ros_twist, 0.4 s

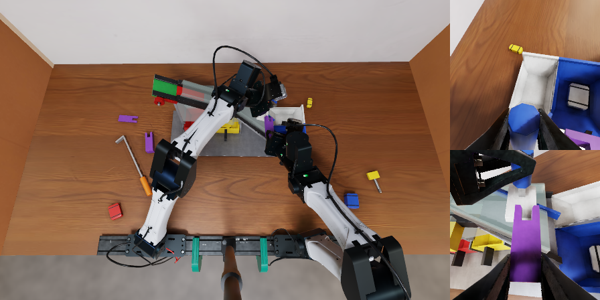R 359 -142 148, 80 27 -54, -2 -89 -46, 27. L 469 -147 172, 25 -74 -63, -97 -22 -13, 25. Camera 49 9 891, 32 1 -95, 0 -100 -1

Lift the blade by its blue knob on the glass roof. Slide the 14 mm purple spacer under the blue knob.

right_twist: {linear: {x: 0.001, y: 0.001, z: 0.001}, angular: {x: 0.01, y: 0.00, z: 0.00}}
right_gripper: {position: 0.000}
left_twist: {linear: {x: 0.000, y: 0.000, z: 0.000}, angular: {x: 0.00, y: 0.00, z: 0.00}}
left_gripper: {position: 0.000}
